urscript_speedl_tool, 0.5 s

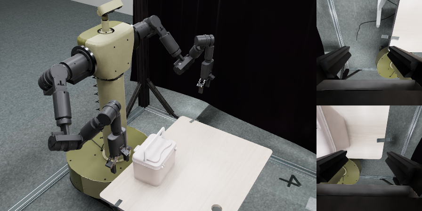R -176 1148 1179, 1 100 1, -56 2 -83, 78. L 287 1162 1874, -4 100 1, -55 -2 -83, 78. Camera 1319, 0 56 83, 100 0 0

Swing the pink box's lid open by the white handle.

speedl(in_tool([0.012, -0.014, -0.005, 0.40, 0.14, -0.24]), a=5) # right
rq_move(0) # right
speedl(in_tool([-0.027, 0.091, 0.036, -0.12, -0.08, 0.51]), a=5) # left
rq_move(0) # left
